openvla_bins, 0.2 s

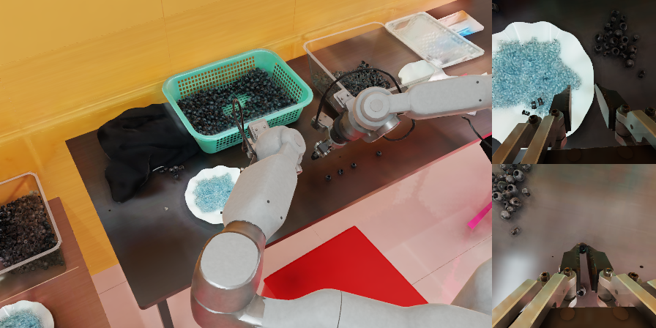R 190 -20 1324, -28 36 89, 74 -50 44, 12. L 14 46 1245, -17 28 95, 93 -28 25, 27. Camera 1031, 0 -66 -75

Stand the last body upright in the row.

149 126 131 128 128 128 11 141 122 134 127 139 139 69
